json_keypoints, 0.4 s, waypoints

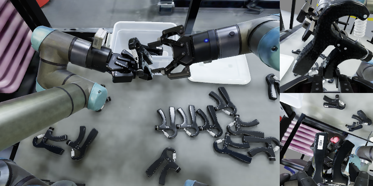R 397 -7 380, -1 94 -35, -93 -14 -33, 74. L 380 13 330, -15 -95 -27, -96 8 26, 25. Camera 75 1 765, 47 5 -88, 5 -100 -2
{"right": {"points": [398.4, -119.3, 421.9, 440.8, -0.5, 395.7, 353.4, -13.2, 364.4]}, "left": {"points": [397.7, 127.1, 362.4, 358.2, 14.8, 335.3, 401.1, 11.3, 323.9]}}

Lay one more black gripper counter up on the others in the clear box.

{"right": {"points": [398.8, -114.9, 426.1, 440.9, 3.8, 399.7, 353.9, -9.0, 368.2]}, "left": {"points": [397.6, 122.2, 365.0, 369.7, 9.0, 334.8, 389.1, 7.4, 329.6]}}
